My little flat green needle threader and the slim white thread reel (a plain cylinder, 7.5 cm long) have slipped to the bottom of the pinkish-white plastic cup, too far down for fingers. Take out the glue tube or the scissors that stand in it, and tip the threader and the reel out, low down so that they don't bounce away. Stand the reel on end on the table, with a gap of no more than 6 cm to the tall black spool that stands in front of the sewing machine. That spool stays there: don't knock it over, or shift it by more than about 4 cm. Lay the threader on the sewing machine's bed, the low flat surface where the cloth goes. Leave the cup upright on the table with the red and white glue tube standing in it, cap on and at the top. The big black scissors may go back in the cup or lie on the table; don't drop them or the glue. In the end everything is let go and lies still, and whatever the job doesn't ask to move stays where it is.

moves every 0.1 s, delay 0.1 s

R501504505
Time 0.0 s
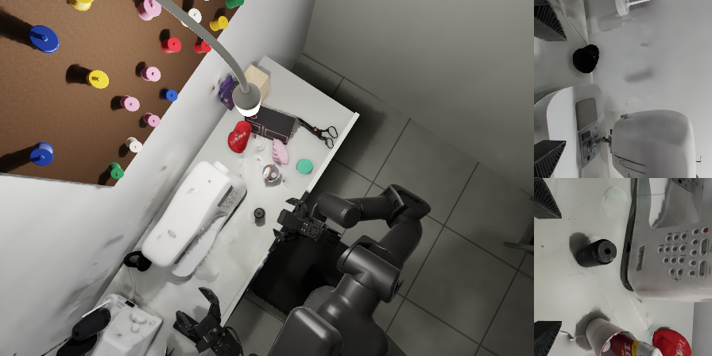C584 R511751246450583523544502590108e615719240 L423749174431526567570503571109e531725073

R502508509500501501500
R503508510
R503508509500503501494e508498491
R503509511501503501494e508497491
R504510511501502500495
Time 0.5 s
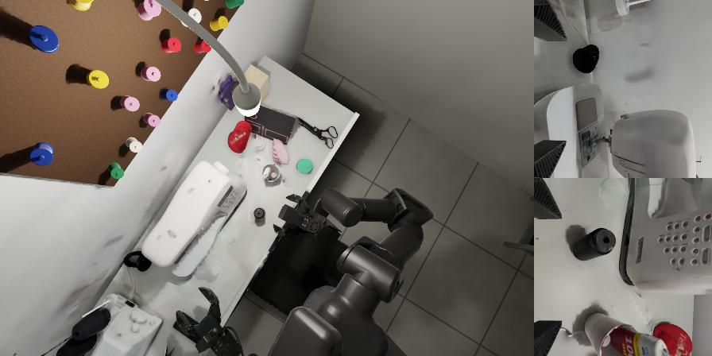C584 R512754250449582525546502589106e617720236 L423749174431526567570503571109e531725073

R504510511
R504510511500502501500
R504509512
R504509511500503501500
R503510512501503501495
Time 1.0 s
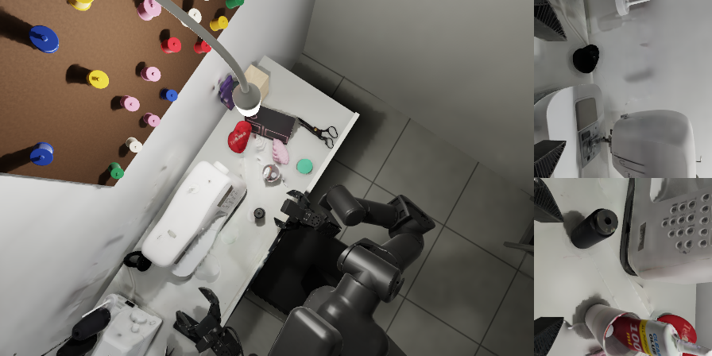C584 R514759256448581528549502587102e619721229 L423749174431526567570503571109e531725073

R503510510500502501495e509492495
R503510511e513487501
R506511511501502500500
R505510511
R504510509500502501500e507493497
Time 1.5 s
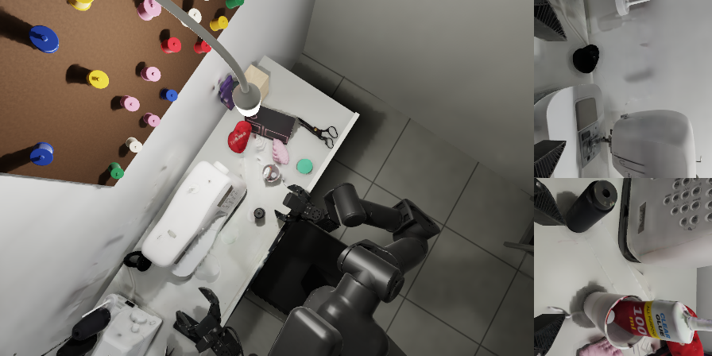C584 R515764262447580530551502586098e622720226 L423749174431526567570503571109e531725073

R503510512e508491500
R504510508500501500500
R503509508500502501500
R503509509501502503500
R504510510501501503500
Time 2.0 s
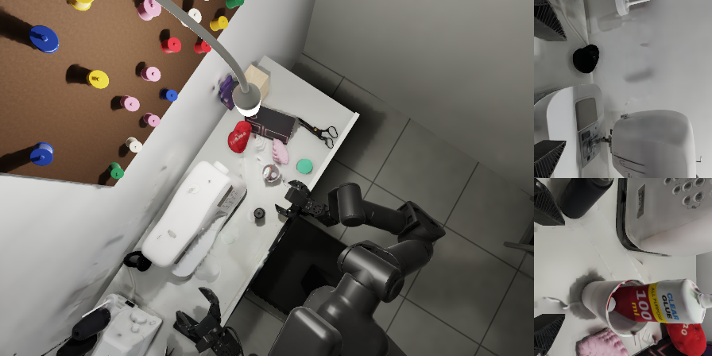C584 R516768268446577533554502584098e625717223 L423749174431526567570503571109e531725073

R505511507500501502500e511487495
R504510508501501502500
R503508505
R502506504503498506500
R500503507506497512495
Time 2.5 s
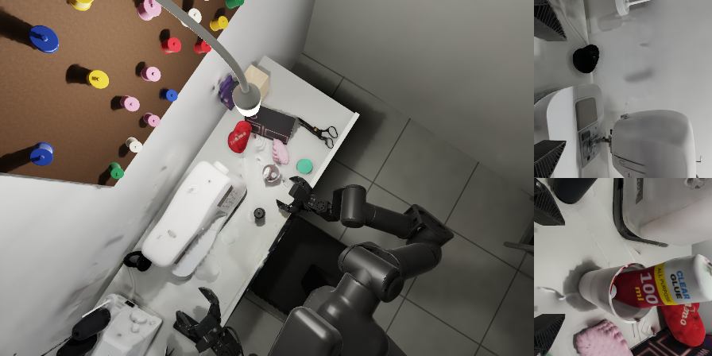C584 R515770274440571537553502585098e629712219 L423749174431526567570503571109e531725073

R506508500503498508500
R507509500503498508500
R502503505506497511500
R505507502504498509500
R504506502503498508500
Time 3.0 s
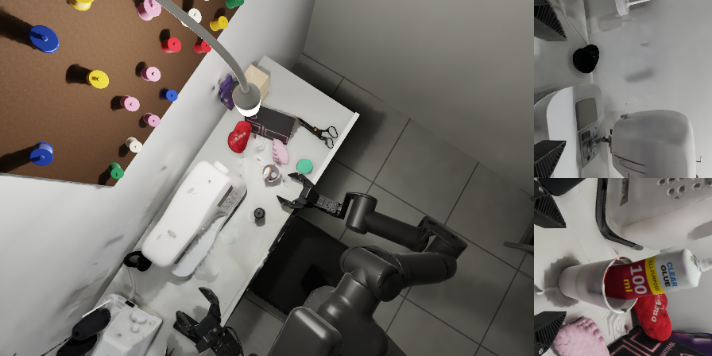C584 R516770276427555540549502587093e634706211 L423749174431526567570503571109e531725073

R502504503504498509500
R502504504504498509500
R502505502503499506500
R501503503503499506500
R500501503503498507500
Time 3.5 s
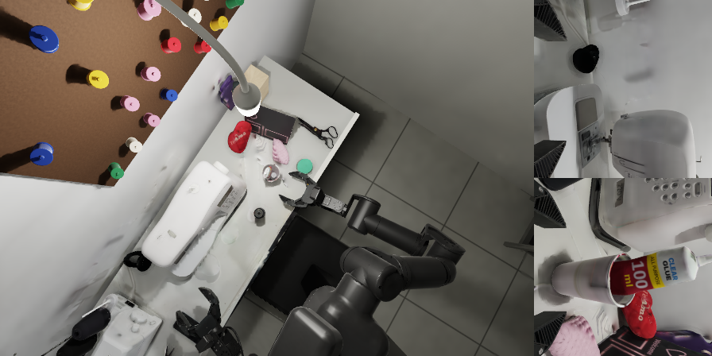C584 R516771277418541540545502589093e633708206 L423749174431526567570503571109e531725073

R501502504503499506500
R500502504503499506500
R500502502503499505500
R500502502502499504500
R500501502502499504500
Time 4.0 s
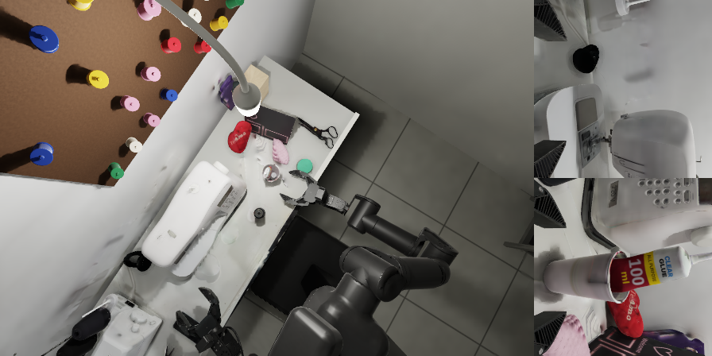C584 R516771279413530540542502591093e630712204 L423749174431526567570503571109e531725073

R500500503502499504500
R500501502502499504500e496506503
R499501502502499505500
R499502501502499505500
R499501502502499504500
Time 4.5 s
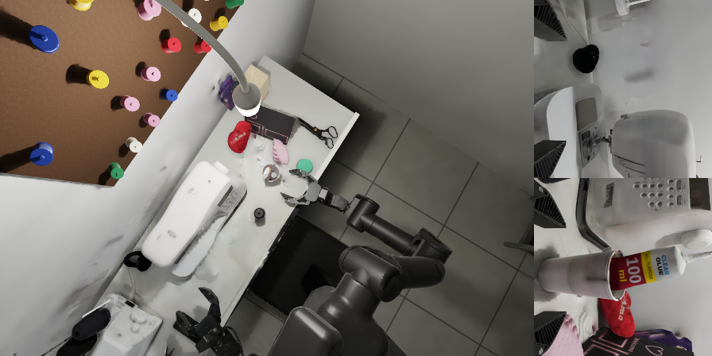C584 R516771280410521539540501591093e628715205 L423749174431526567570503571109e531725073

R500501502502499504500
R499500503502499504500
R499502502502499504500
R499501502502499504500
Re498502506
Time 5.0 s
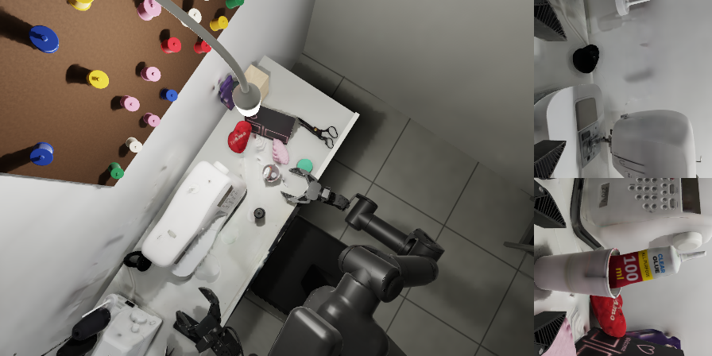C584 R516771282408513538539500592093e625719205 L423749174431526567570503571109e531725073

Re501499505
hold
hold
hold
R495501501
R490501503
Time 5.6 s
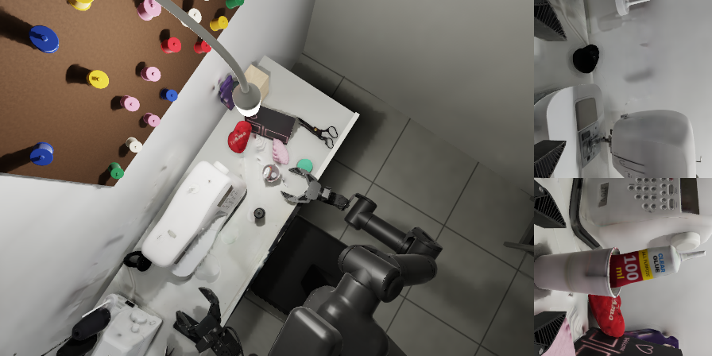C584 R516771282408512538539500592093e624720206 L423749174431526567570503571109e531725073

R486501505500500500495
R485501506501500500495
R485501506
R487501505
R488500505
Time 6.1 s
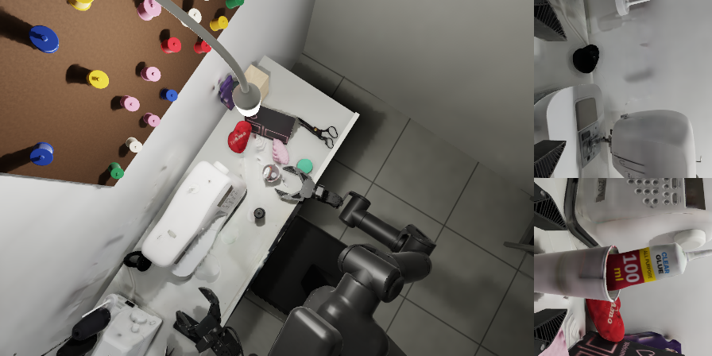C584 R509772284409512539539500592089e621723209 L423749174431526567570503571109e531725073

R488501505
R488501505
R489501504
R490501504
R494500503
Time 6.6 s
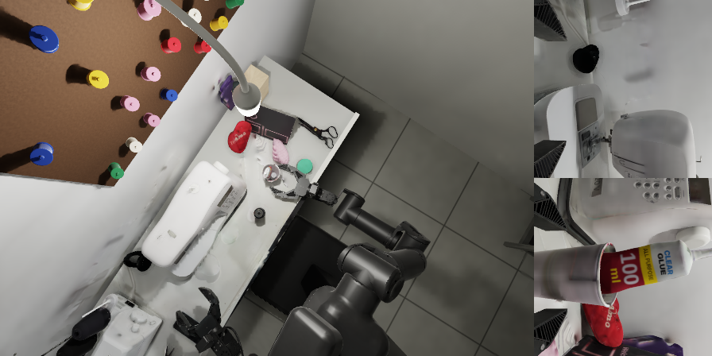C584 R504773286408512538539500592089e619726211 L423749174431526567570503571109e531725073

R495500502e499500507
R494501503
R493500503
R493500503
R496500502
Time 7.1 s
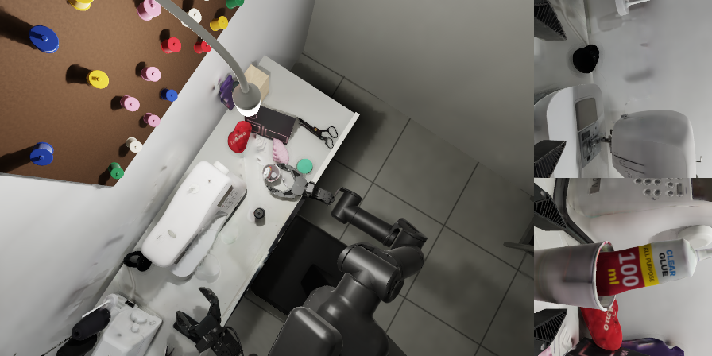C584 R501773287408512538539500592089e618727213 L423749174431526567570503571109e531725073

R498500501500500500460
R499500501500500499460
R500500501500500499460
R500498500500500500460
R500499500500500501460
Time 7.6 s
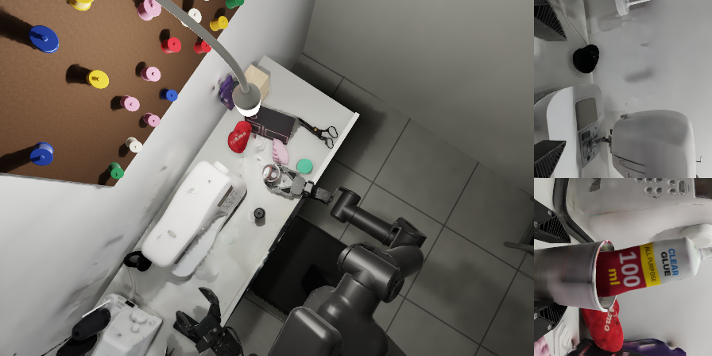C584 R501773288409513538539500592063e617727214 L423749174431526567570503571109e531725073

R500499501500500501460
R500499500500500500460
R499489500
R500479500
R500483501
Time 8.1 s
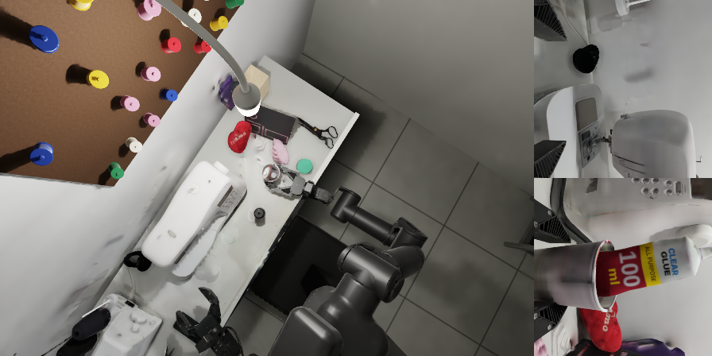C584 R501770288409513538539500592063e618726214 L423749174431526567570503571109e531725073

R501494500
hold
hold
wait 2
R502500495 L502499501500502500500
R504499490500499500490 L504498502499505499500
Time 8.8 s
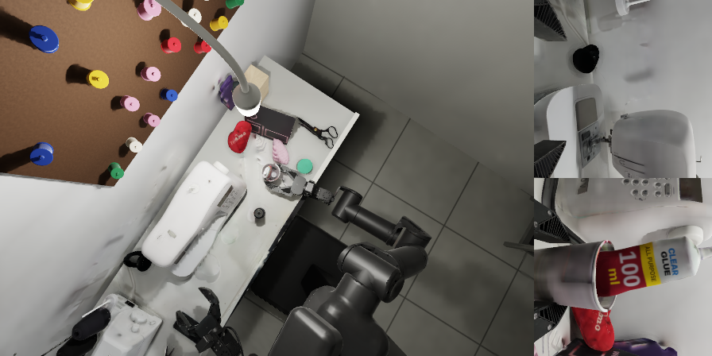C584 R501768287408513538539500592063e620724214 L424749174431526567570503571109e530725072

R503499489 L503498501499504500500e486493484
R503500487 L502497500499504500488e484492482
R504499485500498500490 L505499501499506499488
R505500483 L505498501499506499490
R505500484 L504498501499505500495
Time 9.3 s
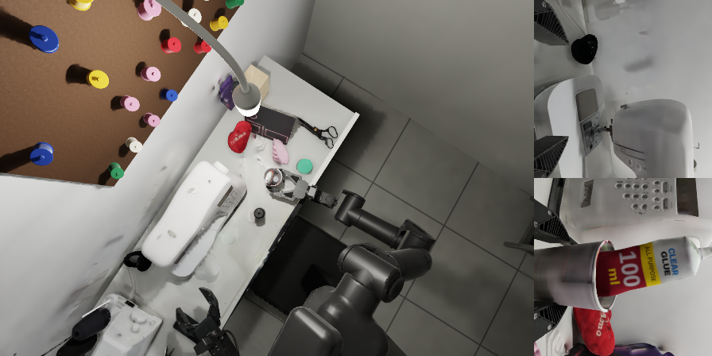C584 R503768282408513537537500593063e622722211 L425748175437528573576503565100e525723067

R504499484500498501490 L504497501499505500500
R504499484 L504497502499505499500
R504501486 L504498501499505499500
R504501485499499500490 L504497501499505500491
R504499485 L504497501499505500491
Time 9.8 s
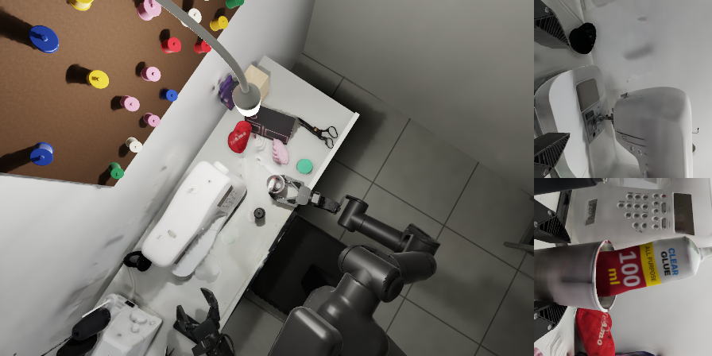C584 R505767274407512534535500594063e625719208 L428747175445529578582503557096e521721064

R505499484500498500490 L504497502500505500492
R505499484 L504498502499506499500e489494491
R505500484 L504498501499506499500e488493490
R504500483499498500490 L504498500499506500500
R505500484 L505498501499505500500
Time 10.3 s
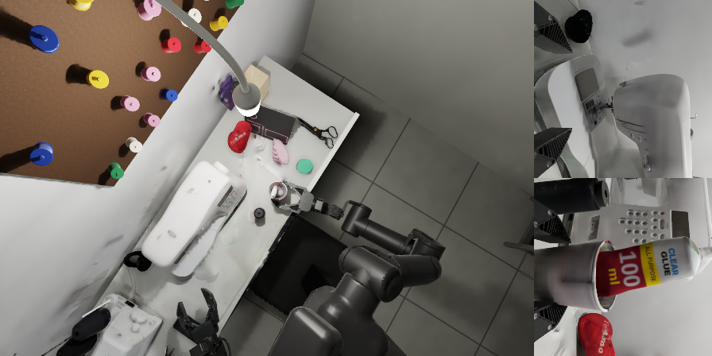C584 R507767267406512532532500595063e627717205 L430745177454530583588502548088e517719061

R503499488 L502499500499503500500
R502499488 L503498501499504499490
R503499486500499500490 L504498502499505499490
R504499483e504494499 L504496502499505500492
R504500483500498500490e504494500 L504496502500506500500
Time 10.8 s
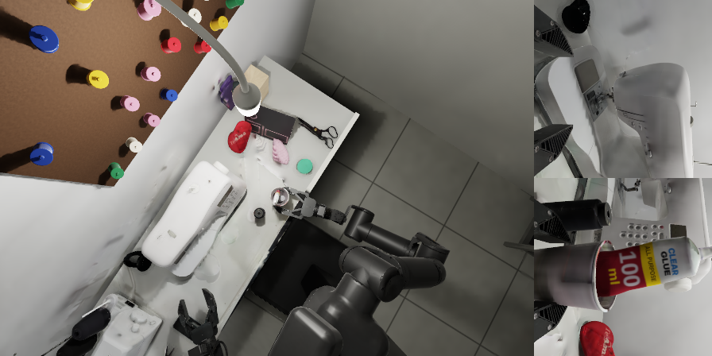C584 R509766261406513531531500595063e629714202 L432745177461533586591502541079e514717059

R503500482 L504496502500506500500
R503500483500498500490 L502497501499505500500
R503499484 L503497502499505499500
R502499490 L502498501499504500500
R500500489500499501490 L502497501500504500491e490495495
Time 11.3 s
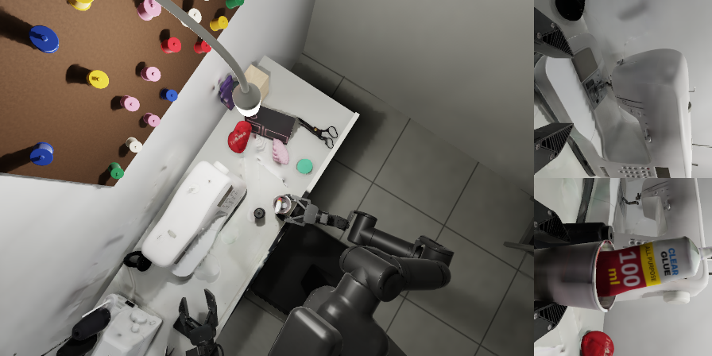C584 R510766255405513528529500596063e630711201 L434743178469534589594501533079e510716057

R498500486 L503497501500505500491
R498501483499499500490e502497500 L504499501499505500492
R498500484e503496502 L504499501499505499500
R497499482500497500490 L504498501499506499500
R497500482 L502497501499506500500
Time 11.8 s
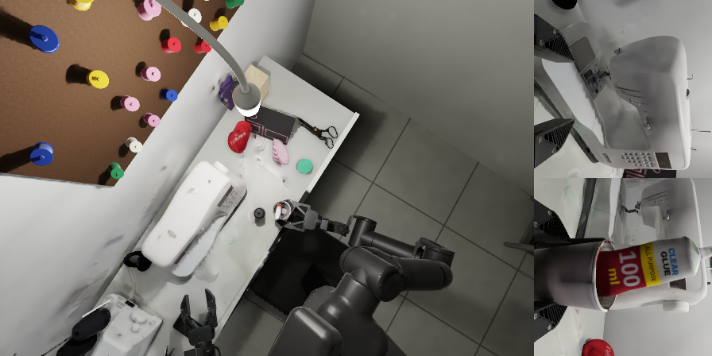C584 R510766249405512527528500596063e631710200 L437742179477534591597500524070e506714055

R498500483 L503497501499505500500
R496499484 L503497502499505499492
R494499485 L504497503499506499492
R493500485499499500490e500501501 L503497502499506500493
R493500485e500501504 L503498502499506500500
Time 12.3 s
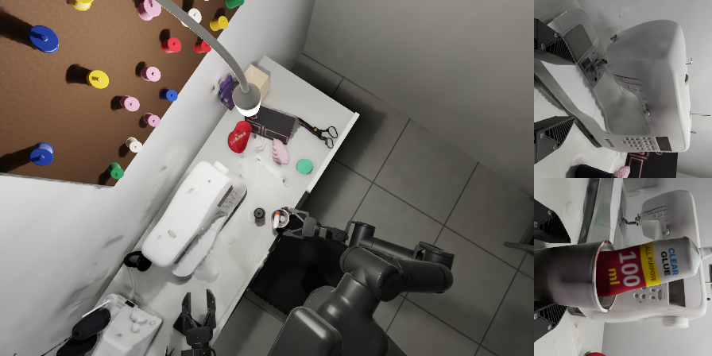C584 R507766241404512526526500597063e631710198 L439740180488536593599500513063e500713054

R492500484 L503498502499505500500
R492500484500498500490 L503497502499505500500
R492500485 L504497502499506499500
R490499487 L504498503499506499500
R489499488 L504499504499505500500
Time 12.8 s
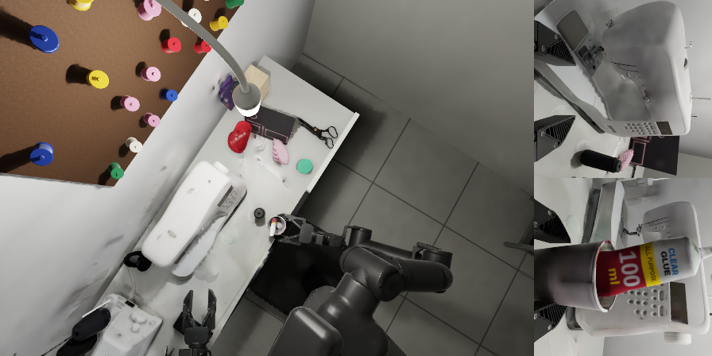C584 R504766234404513524524500597063e630711198 L441739181498538593600499503062e494712054

R488499489e496507504 L506499505500505500500
R487499489e496507506 L506499506500506499500
R487499487 L506498506499506499500
R487499488 L505498505499506500500
R487500489 L506498505499506500500
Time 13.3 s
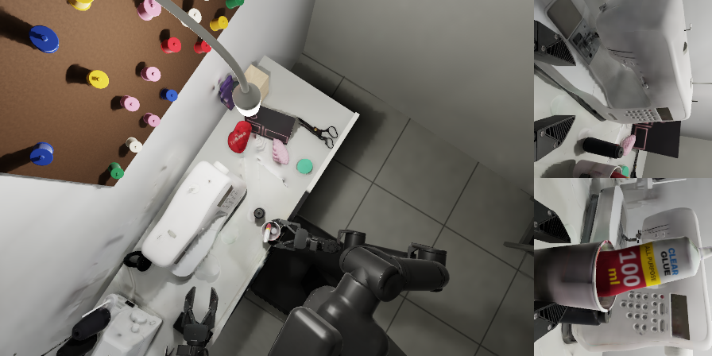C584 R499766230404513524524500597063e629713198 L444739183507539592600498494062e489711054

R491499493e497506505 L503499503500503500500
R491499493e497506507 L503499503500503499494
R488499491 L505500504499504499494
R486499489 L505499505499505500495
R486498491 L506499506500506500500
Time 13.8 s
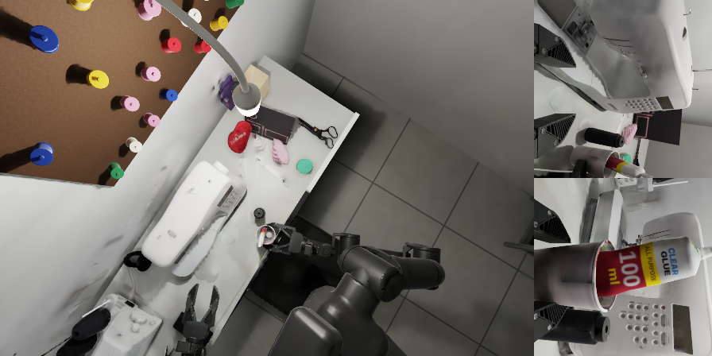C584 R494767226404513524524500597063e627716198 L447738185514539591599497486057e483710055

R486499491 L506499506500505499500
R486499491e493510505 L506499505499505499500
R486499490e493510508 L506499505499505499500
R489499491 L503499504499504500500
R489499492 L502500502
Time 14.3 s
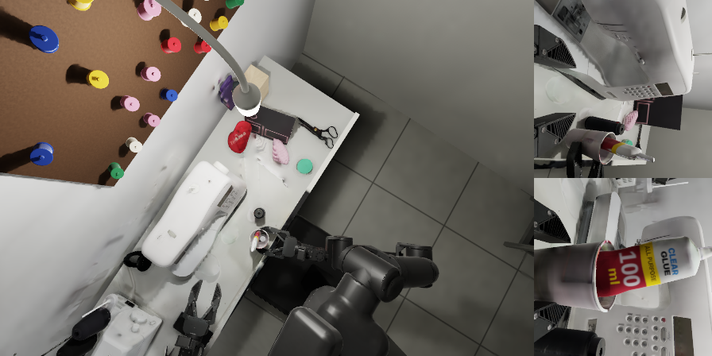C584 R487766222404513524524500597063e623720199 L450738188523540589597496477056e477709057

R488500493500501501490 L501500501500502500500
R485500492 L502500502
R485501492e491511507 L501499502500502500500
R485500492e491510511 L502499502
R485500490 L502500502500502500500
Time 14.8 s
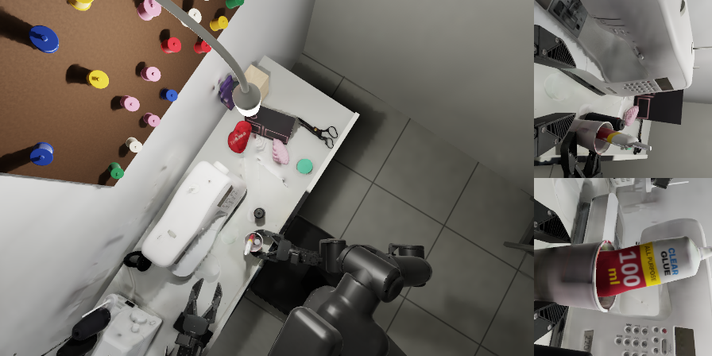C584 R481767219404512525526501597063e620724199 L451738189525540588597495474056e475708057

R485500491 L502500502
R489500494 L501499502500502500500
R489500494500501500490e492508506 Le495497500
R488501493e491509508
R485500490
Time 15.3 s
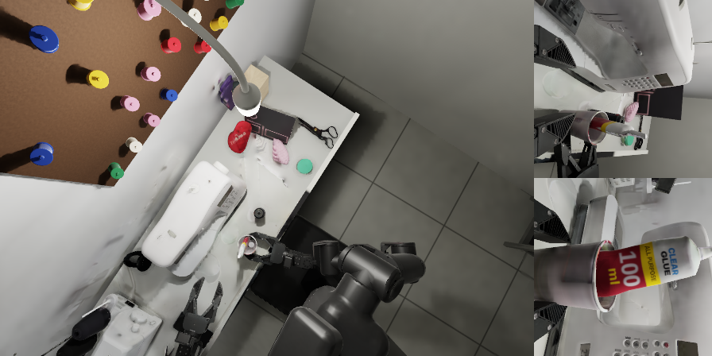C584 R475767217404513526526500596063e616728200 L452737189528540587596495472056e473708058

R485500492
R485500492
R485500492500501501490e487510506
R485500492e486511509
R488499492
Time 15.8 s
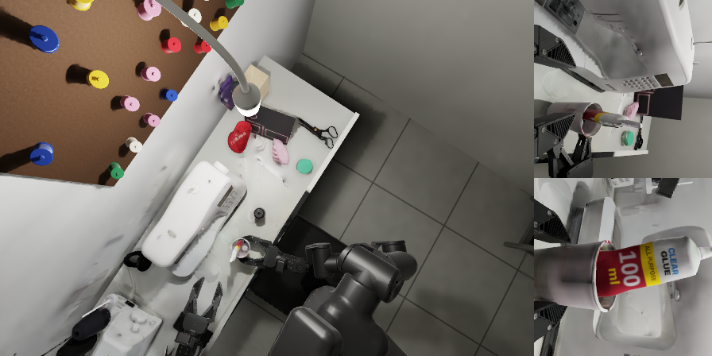C584 R469768214405512527527500596063e611732201 L452738189528540587596495472056e473708058

R490500493
R489501494
R488500493e488508507
R488499494500501500490e488508510
R489499493
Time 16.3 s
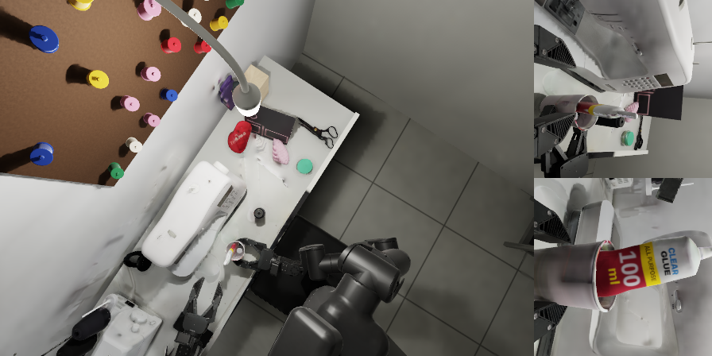C584 R464768212405513528528500596063e606735203 L452737189528540587596495472056e473708058

R491499493
R492500494
R492500495e491505508
R492500495e491505511
R493499495
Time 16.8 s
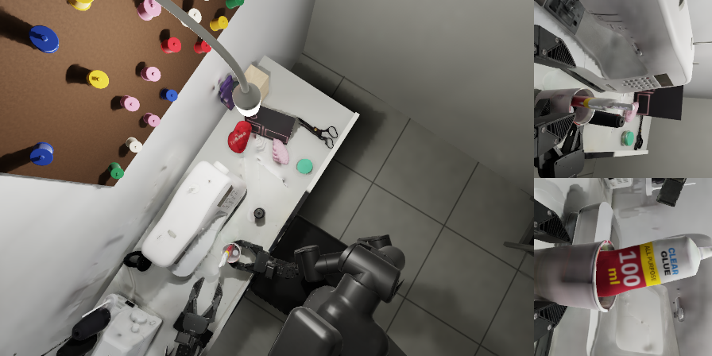C584 R461768210405513528529501596063e603737205 L452737189528540587596495472056e473708058

R494500495
R495500497
R496500497
R496499497e493503509
R496500496e493504511
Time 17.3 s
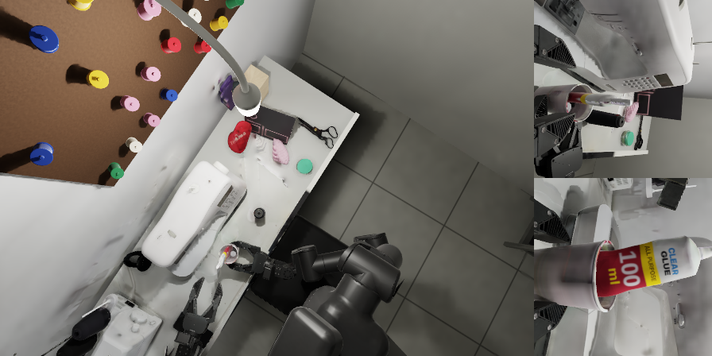C584 R459768209405513528529501596063e600738207 L452737189528540587596495472056e473708058

R495499496
R496500496
R497500497
R497500497
R497500497e494503507
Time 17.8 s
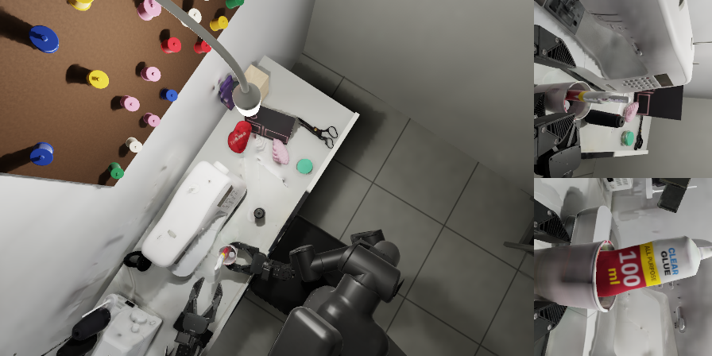C584 R457768208405512528528500596063e599739209 L452737189528540587596495472056e473708058

R496500497e493503508
R496500497501500500490
R497500497
R497500496
R496499497
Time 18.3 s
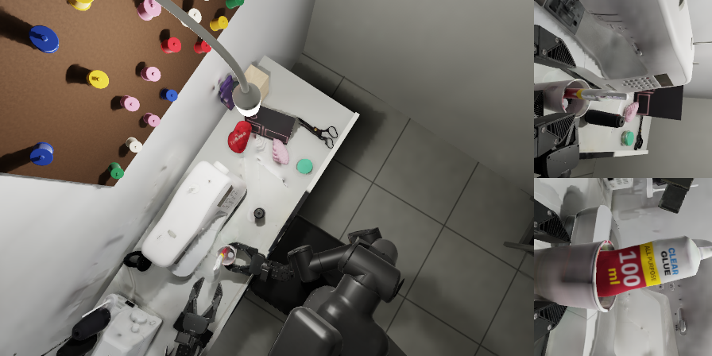C584 R456769208405513529529500596063e597740211 L452737189528540587596495472056e473708058

R496499497e494502507
R497499497e494502508
R498500497
R499500498
hold
